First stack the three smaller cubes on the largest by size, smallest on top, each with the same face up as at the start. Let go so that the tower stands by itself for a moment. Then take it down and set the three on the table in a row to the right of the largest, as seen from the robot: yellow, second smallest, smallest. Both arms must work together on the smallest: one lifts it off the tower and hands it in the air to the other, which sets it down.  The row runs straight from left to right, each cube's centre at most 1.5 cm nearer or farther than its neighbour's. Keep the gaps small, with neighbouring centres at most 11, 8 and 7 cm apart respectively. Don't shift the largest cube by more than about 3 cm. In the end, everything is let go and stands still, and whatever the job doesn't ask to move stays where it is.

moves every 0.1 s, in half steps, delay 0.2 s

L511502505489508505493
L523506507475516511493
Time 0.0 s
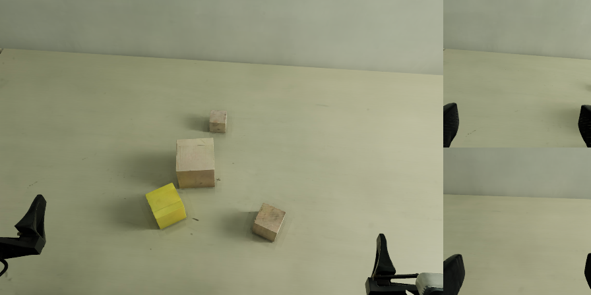C557 R572627292514522597599493487100 L416627309503520598600496497100

L534506512467522514500
L536504514466524516500
L538504517466526516500
L540504517466526518500
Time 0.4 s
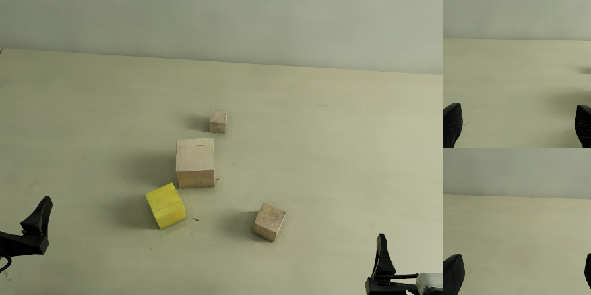C557 R572627292514522597599493487100 L420628310512535593599501487094

L545506521466528518500
L547510522468530518500
L553514524468532518500
L559516523468532516500
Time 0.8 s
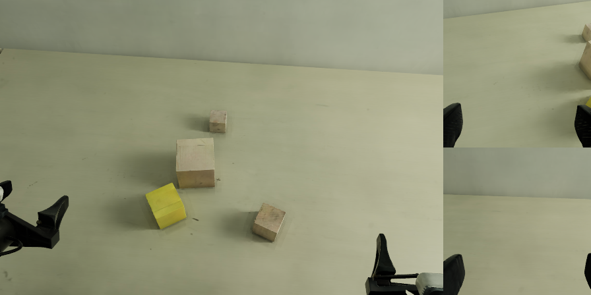C557 R572627292514522597599493487100 L427630313519554582596508472094

L565518524470532516500
L570522526470532516500
L574526527472532518500
L576530527472534518500
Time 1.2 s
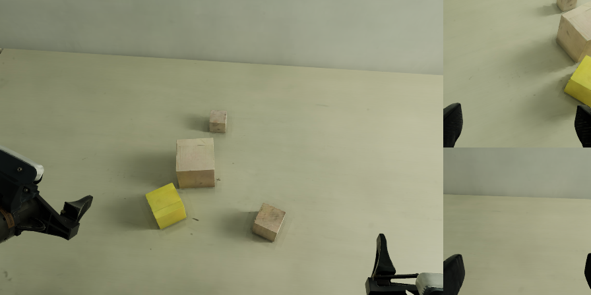C557 R572627292514522597599493487100 L437633317527570566588510453094

L578534525474534515500
L580538524476534515500
L558528515481524510500
L558528513481524510500
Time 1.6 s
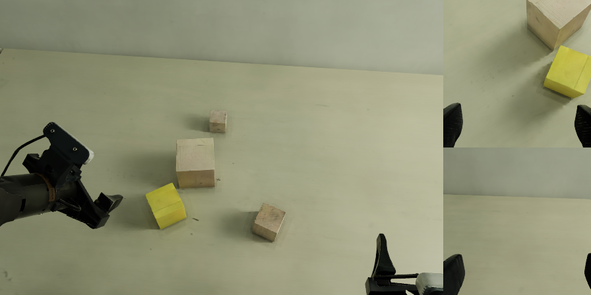C557 R572627292514522597599493487100 L450639321530583548576510435094

L560528513481524510500
L554526511483522508500
L547524508485522508500
L541522507487520506500
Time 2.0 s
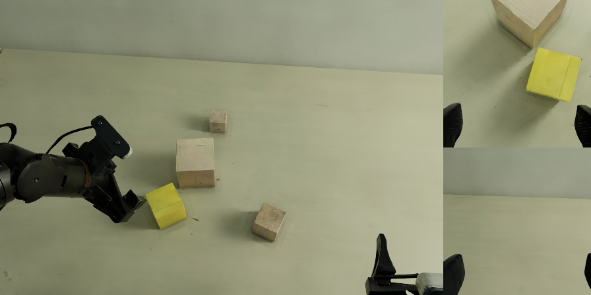C557 R572627292514522597599493487100 L458643324530588536566508425094

L539520505487520506500
L534516502489516505500
L526512501490512503500
L522510499490512503500
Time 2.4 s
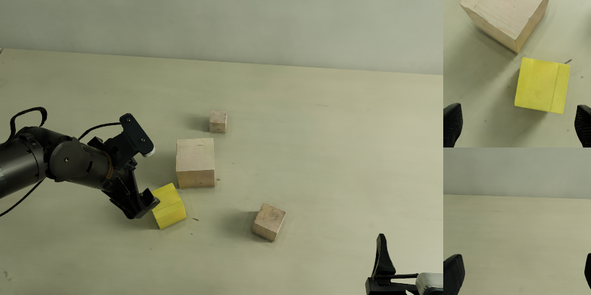C557 R572627292514522597599493487100 L464646326530592527557505418094

L520510500488514503500
L520510500489516505500
L522510499489516505500
L520510498489516505500
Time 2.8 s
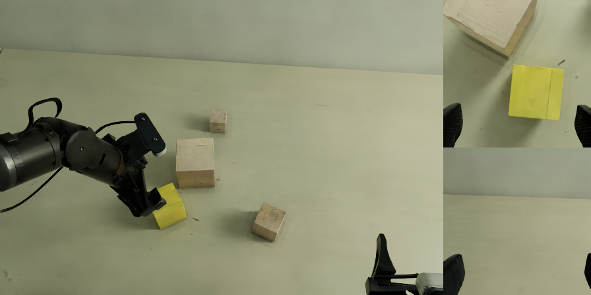C557 R572627292514522597599493487100 L467648326529593521551503414094

L516508496490510503500
L511504495492506501500
L507502495
L508502497
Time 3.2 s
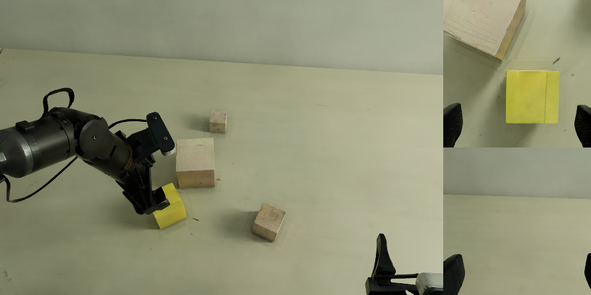C557 R572627292514522597599493487100 L469649326528595515546501411094

L506502497
L506502497
L504502498
hold
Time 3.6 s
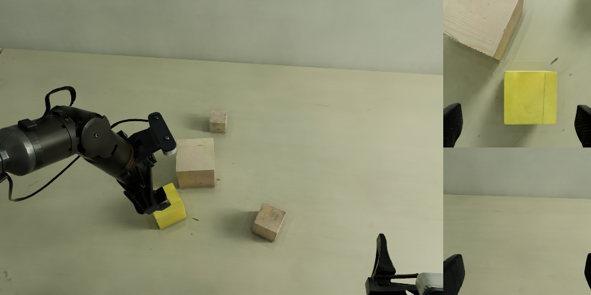C557 R572627292514522597599493487100 L469649326528595514545500411094

hold
hold
hold
L499518492
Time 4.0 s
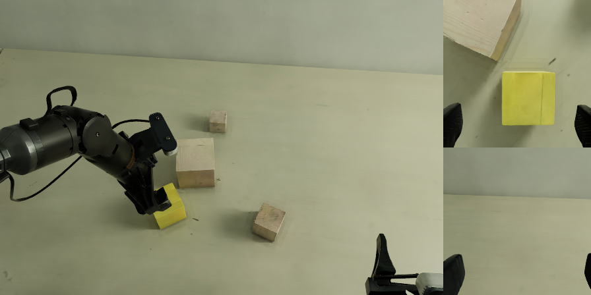C557 R572627292514522597599493487100 L470649326528595513545499411094

L498536484
L500558482502498500500
L502570486
L508568499
L513560508504496500500
L514550512
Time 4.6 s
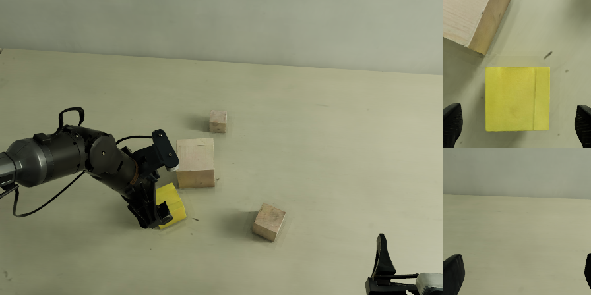C557 R572627292514522597599493487100 L470659322528595512545498411094

L511542511
L507532509
L505524507
L502514504502500500460
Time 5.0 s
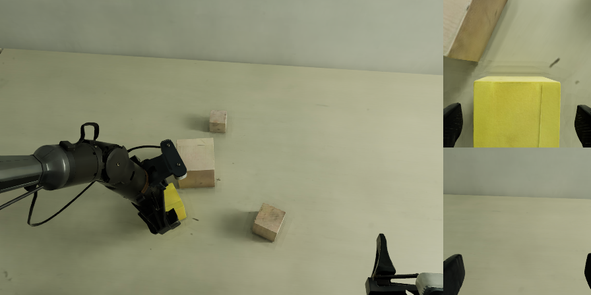C557 R572627292514522597599493487100 L473667324528595513546498411094

L500508502502500500460
L498504502502498500460
L496502502502498500460
L496504502502498500460
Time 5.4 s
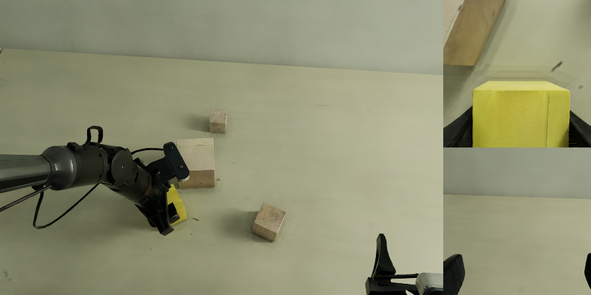C557 R572627292514522597599493487100 L473668324528595512546498411059

L496504502502498500460
L496482500
L494462499
L487428494
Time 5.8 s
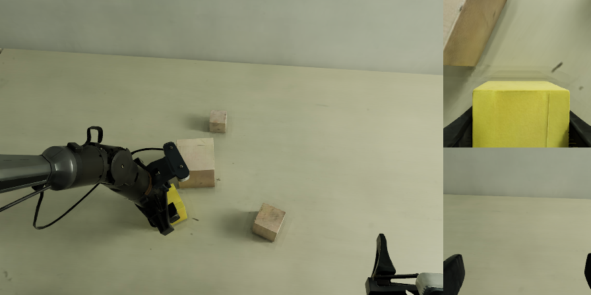C557 R572627292514522597599493487100 L473668324529595513546498411059

L481402490
L474384499500498502490
L467378512
L477402539
